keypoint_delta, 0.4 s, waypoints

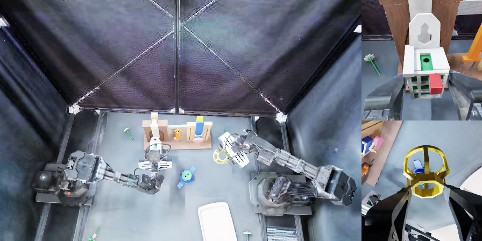R 194 1049 348, -27 96 8, 57 22 -79, 43. L -109 1138 415, -4 32 95, 100 1 4, 49. Camera 1267, 1 90 44, 100 -1 0

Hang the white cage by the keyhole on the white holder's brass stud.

R500500500525508466476489534 L498504526459486503544487507
